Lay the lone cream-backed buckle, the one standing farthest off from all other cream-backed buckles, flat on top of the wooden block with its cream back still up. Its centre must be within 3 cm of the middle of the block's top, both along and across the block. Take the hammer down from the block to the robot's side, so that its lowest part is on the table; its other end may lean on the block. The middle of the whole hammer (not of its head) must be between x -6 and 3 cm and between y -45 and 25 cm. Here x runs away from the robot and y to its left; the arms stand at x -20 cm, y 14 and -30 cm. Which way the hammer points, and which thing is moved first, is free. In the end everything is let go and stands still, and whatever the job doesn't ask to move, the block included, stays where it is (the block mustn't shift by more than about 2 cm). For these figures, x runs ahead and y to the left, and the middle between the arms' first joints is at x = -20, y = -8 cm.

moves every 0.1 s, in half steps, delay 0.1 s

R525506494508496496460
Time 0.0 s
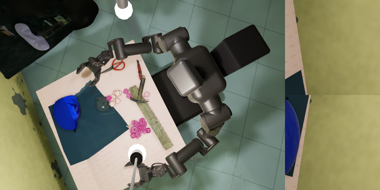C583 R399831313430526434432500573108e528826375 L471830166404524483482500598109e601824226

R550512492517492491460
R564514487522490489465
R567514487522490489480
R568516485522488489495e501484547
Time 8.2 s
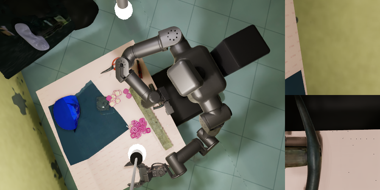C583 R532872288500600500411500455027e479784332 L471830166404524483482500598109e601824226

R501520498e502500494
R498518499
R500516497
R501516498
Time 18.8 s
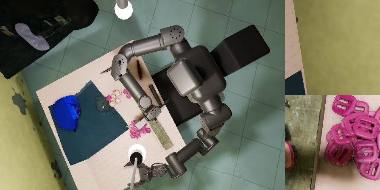C583 R516860260500600500436500577038e475771330 L471830166404524483482500598109e601824226

R505514481500502500490
R501516493
R500520497
R501520498500502500490
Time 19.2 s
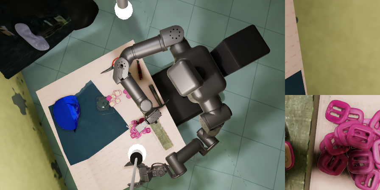C583 R516864257500600500437500578038e477773327 L471830166404524483482500598109e601824226

R502516497
R500516497
R500516497500502500490e506520502
R501516498e506522502
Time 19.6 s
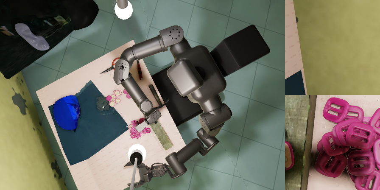C583 R516867257500600500438500578038e478775327 L471830166404524483482500598109e601824226

R504510498
R501504498
hold
hold
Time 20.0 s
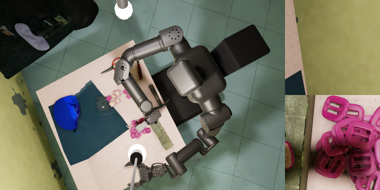C583 R516868257500600500438500578038e478777327 L471830166404524483482500598109e601824226

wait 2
R501502498500500500522
R501502498500500500522
R500502500500500500518
R500502500500500500507
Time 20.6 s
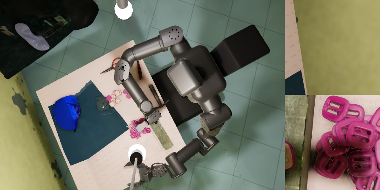C583 R516868257500600500438500579057e478777327 L471830166404524483482500598109e601824226

hold
hold
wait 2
R500472500
R500444500
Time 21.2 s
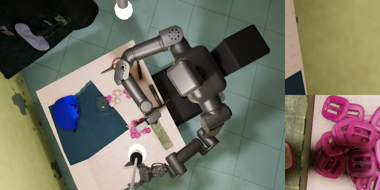C583 R517867257500600501438499578058e478776327 L471830166404524483482500598109e601824226

R498428496
R497430495
R498458496
R498484496
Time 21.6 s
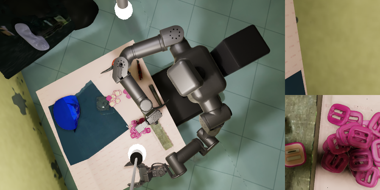C583 R516855257500600500438500578058e476772328 L471830166404524483482500598109e601824226

hold
hold
hold
hold
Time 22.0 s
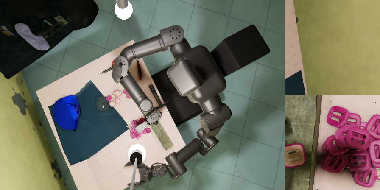C583 R517855257500600500438500578058e476771328 L471830166404524483482500598109e601824226

hold
hold
hold
hold
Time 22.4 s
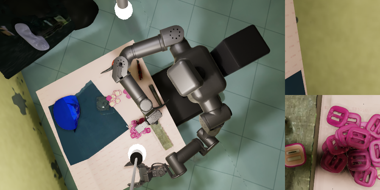C583 R516855257500600500438500578058e476771328 L471830166404524483482500598109e601824226

hold
hold
hold
hold
